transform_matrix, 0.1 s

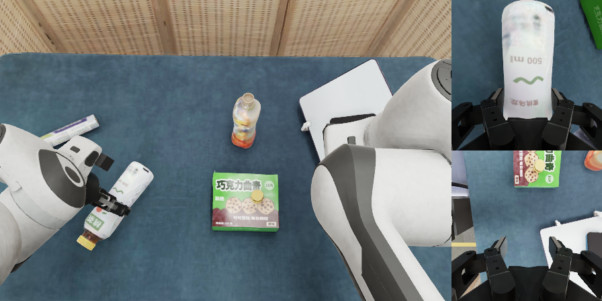R 340 -217 279, 0 0 -100, 100 6 0, 56. L 309 257 100, -2 -29 -96, -42 -87 27, 60. Camera 147 -8 863, 38 3 -92, 8 -100 1
right matrix: -0.065 0.998 0.003 0.340 0.998 0.065 -0.001 -0.217 -0.001 0.003 -1.000 0.279; gripper: 0.056
left matrix: 0.908 -0.417 -0.023 0.309 -0.406 -0.867 -0.291 0.257 0.101 0.274 -0.956 0.100; gripper: 0.060

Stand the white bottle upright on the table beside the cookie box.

right matrix: -0.065 0.998 0.004 0.340 0.998 0.065 -0.001 -0.217 -0.001 0.004 -1.000 0.279
left matrix: 0.947 -0.286 -0.143 0.315 -0.317 -0.900 -0.299 0.248 -0.043 0.329 -0.943 0.152; gripper: 0.021
